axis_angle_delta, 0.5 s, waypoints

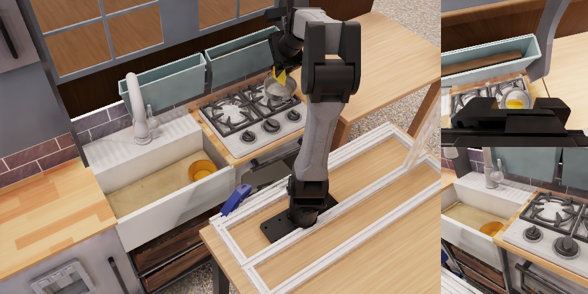R 360 -198 97, 54 -13 -83, -25 -97 -1, 21. Camera -318 420 812, 56 -34 -75, -52 -85 0

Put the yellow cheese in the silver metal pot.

position: 0.3 -0.4 -0.7; rotation: 0.34 0.07 -0.94 0.4; gripper: 1.5
